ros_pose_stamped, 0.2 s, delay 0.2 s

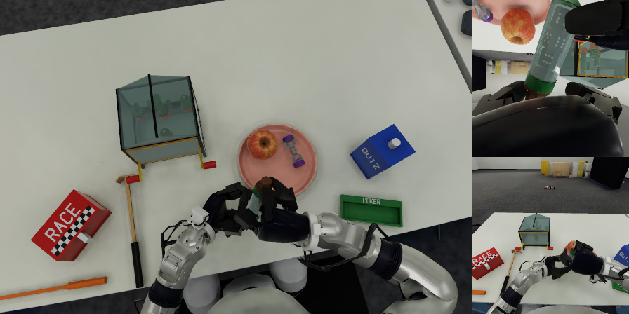R 290 -53 169, 91 18 -38, -20 98 -3, 51, tips -21 51 132, -22 107 126, -47 35 52. L 264 -47 100, -14 -96 23, 93 -21 -31, 33, tips 21 64 132, 18 100 131, 49 36 55. Camera 181 6 755, 30 -5 -95, -18 -98 0
right_pose: {position: {x: 0.2897, y: -0.0529, z: 0.1689}, orientation: {x: -0.094, y: 0.825, z: 0.044, w: 0.555}}
right_gripper: {position: 0.0506}
right_thumb: {thumb_x: -0.0212, thumb_y: 0.0506, thumb_z: 0.1324}
right_index: {index_x: -0.0223, index_y: 0.1067, index_z: 0.1257}
right_middle: {middle_x: -0.0474, middle_y: 0.0348, middle_z: 0.0522}
left_pose: {position: {x: 0.2641, y: -0.0466, z: 0.0996}, orientation: {x: 0.398, y: 0.475, z: -0.670, w: 0.410}}
left_gripper: {position: 0.0326}
left_thumb: {thumb_x: 0.0208, thumb_y: 0.0642, thumb_z: 0.1321}
left_index: {index_x: 0.0180, index_y: 0.1002, index_z: 0.1305}
left_middle: {middle_x: 0.0491, middle_y: 0.0362, middle_z: 0.0553}

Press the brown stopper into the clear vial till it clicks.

right_pose: {position: {x: 0.2850, y: -0.0511, z: 0.1599}, orientation: {x: -0.100, y: 0.834, z: 0.046, w: 0.541}}
right_gripper: {position: 0.0497}
right_index: {index_x: -0.0220, index_y: 0.1059, index_z: 0.1256}
left_pose: {position: {x: 0.2610, y: -0.0485, z: 0.0972}, orientation: {x: 0.396, y: 0.477, z: -0.676, w: 0.398}}
left_gripper: {position: 0.0000}
left_thumb: {thumb_x: 0.0207, thumb_y: 0.0646, thumb_z: 0.1320}
left_index: {index_x: 0.0179, index_y: 0.0999, index_z: 0.1304}
left_middle: {middle_x: 0.0491, middle_y: 0.0362, middle_z: 0.0552}
